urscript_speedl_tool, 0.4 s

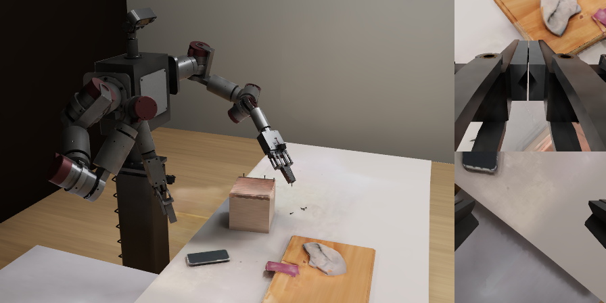R -172 709 1350, 27 96 -11, 33 -20 -92, 82. L 231 722 1691, 40 65 -65, -80 -10 -59, 1. Camera 912, 0 34 94, 100 0 0

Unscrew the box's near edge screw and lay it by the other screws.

speedl(in_tool([0.000, 0.000, 0.000, 0.00, 0.00, 0.00]), a=5) # right
rq_move(1) # right
speedl(in_tool([-0.092, -0.165, 0.094, 0.06, 0.30, 0.04]), a=5) # left
rq_move(255) # left
